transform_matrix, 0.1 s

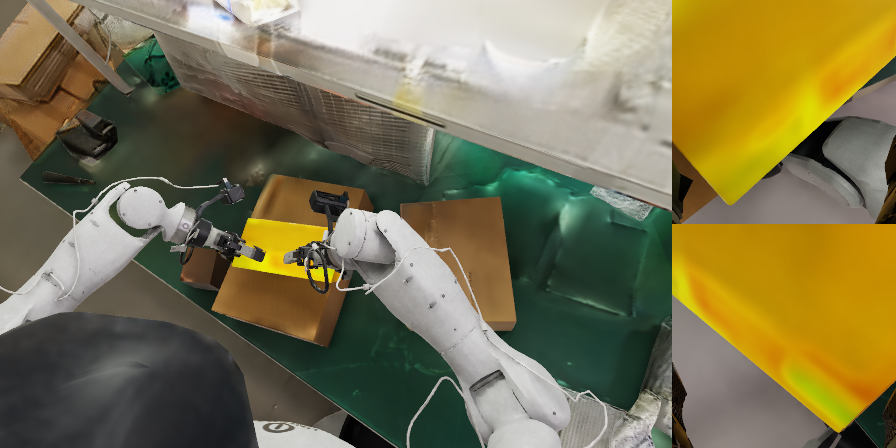R 425 100 195, 8 64 -77, 12 -77 -63, 120. L 439 235 199, -7 -64 -76, -30 -71 63, 120. Camera 157 -185 1008, 39 27 -88, 12 -96 -24
right matrix: 0.990 0.119 0.078 0.425 0.043 -0.770 0.637 0.100 0.136 -0.627 -0.767 0.195; gripper: 0.120
left matrix: 0.951 -0.302 -0.072 0.439 -0.275 -0.714 -0.644 0.235 0.143 0.632 -0.762 0.199; gripper: 0.120

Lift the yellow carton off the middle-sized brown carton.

right matrix: 0.989 0.132 0.072 0.419 0.054 -0.758 0.650 0.099 0.140 -0.639 -0.757 0.201
left matrix: 0.947 -0.312 -0.079 0.434 -0.286 -0.701 -0.654 0.220 0.148 0.641 -0.753 0.202
